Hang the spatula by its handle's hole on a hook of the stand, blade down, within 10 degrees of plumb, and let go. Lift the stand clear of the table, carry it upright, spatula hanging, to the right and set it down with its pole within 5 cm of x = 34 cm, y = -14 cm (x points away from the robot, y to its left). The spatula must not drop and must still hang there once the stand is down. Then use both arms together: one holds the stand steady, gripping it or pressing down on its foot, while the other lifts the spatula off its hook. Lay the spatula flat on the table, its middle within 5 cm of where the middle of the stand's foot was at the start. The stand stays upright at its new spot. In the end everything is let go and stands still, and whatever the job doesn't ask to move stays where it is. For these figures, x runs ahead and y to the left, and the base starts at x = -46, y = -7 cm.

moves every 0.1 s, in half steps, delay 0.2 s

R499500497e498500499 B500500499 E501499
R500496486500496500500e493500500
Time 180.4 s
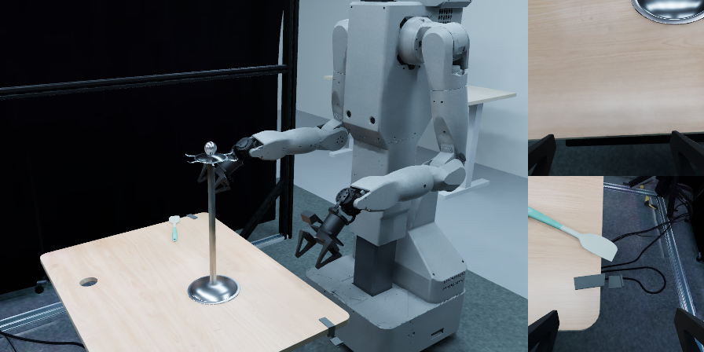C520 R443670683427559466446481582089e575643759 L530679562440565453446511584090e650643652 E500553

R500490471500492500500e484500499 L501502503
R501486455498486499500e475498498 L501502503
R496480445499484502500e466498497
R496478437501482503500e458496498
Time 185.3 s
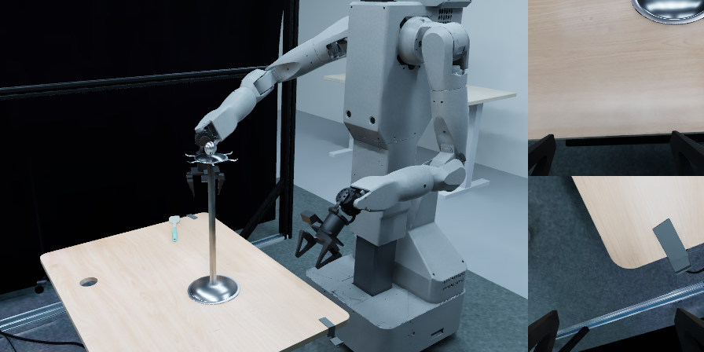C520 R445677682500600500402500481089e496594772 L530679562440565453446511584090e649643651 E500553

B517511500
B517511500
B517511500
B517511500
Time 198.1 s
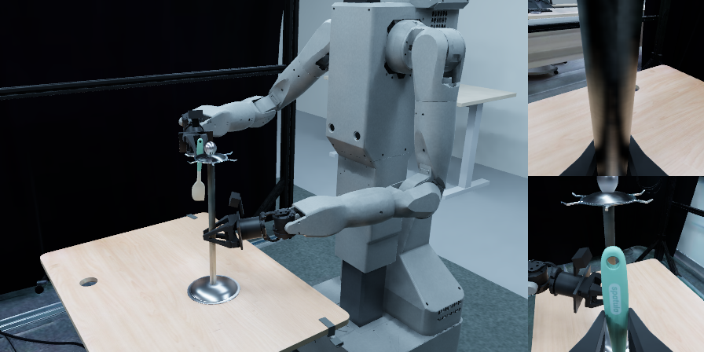C520 R455609590523516404403501476017e498615735 L459652550401514494494500600018e612642598 E500553

R503486466
R501486477
R499488483
R500492486
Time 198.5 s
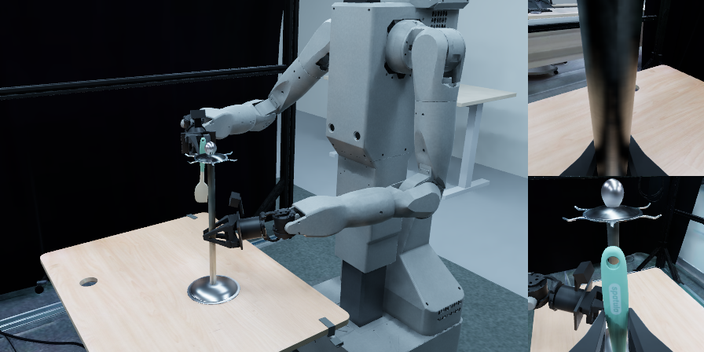C520 R457608585524514404403501476017e498616730 L459652550401514494494500600018e612642598 E500553

R497492486
R500490486
R499492487
R498490489
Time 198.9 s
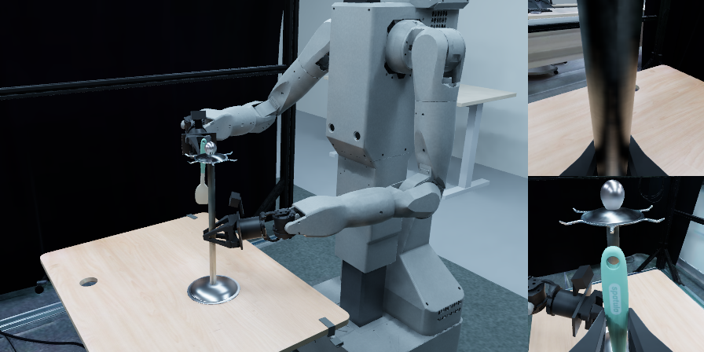C520 R458608582524514404403501476017e498617728 L459652550401514494494500600018e612642598 E500553

R498490489
R496490492
R495490497
R494490501
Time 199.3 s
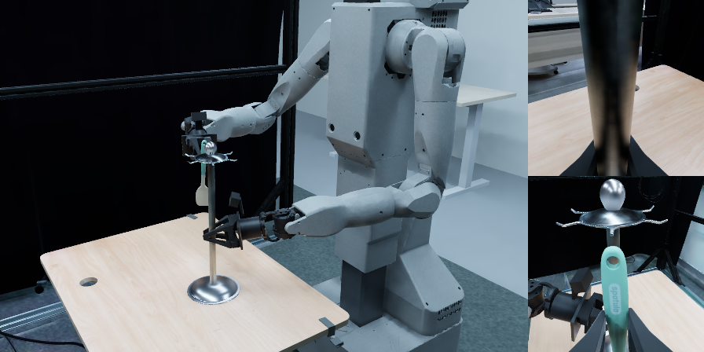C520 R458608579524514404403501476017e498618726 L459652550401514494494500600018e612642598 E500553

R494490501
R496490502
R497494501
hold
hold
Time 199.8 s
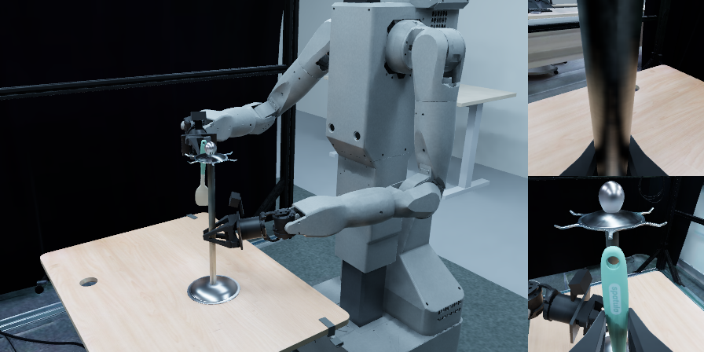C520 R458607579524514404403500476017e497618725 L459652550401514494494500600018e612642598 E500553

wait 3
R506500492
R509500482
R507498486
R509498482
R507500483
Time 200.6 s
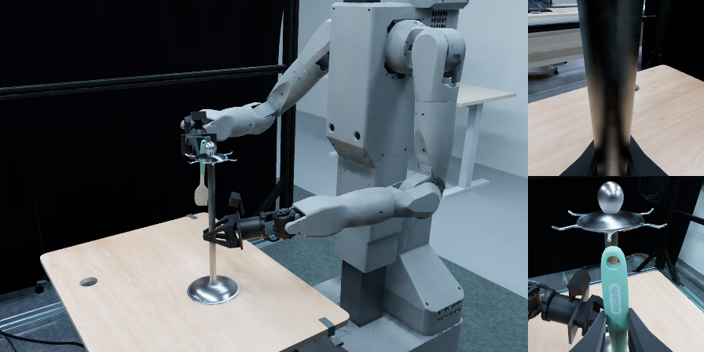C520 R458607578524515404403500476017e497618724 L459652550401514494494500600018e612642598 E500553

R507498483
R505498489
R505500489
R503502488
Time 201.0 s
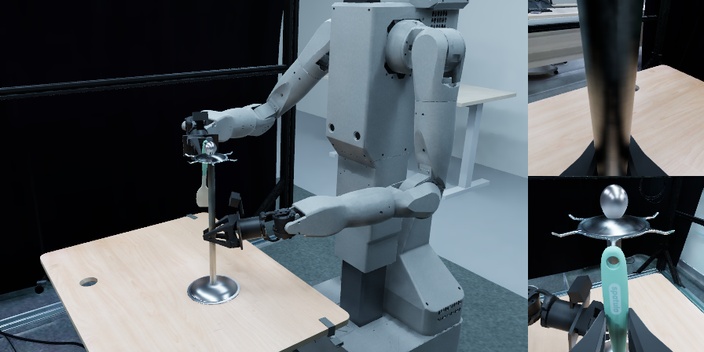C520 R460607575524515404403500476017e497619722 L459652550401514494494500600018e612642598 E500553

R506502484
R506502484
R501502491
hold
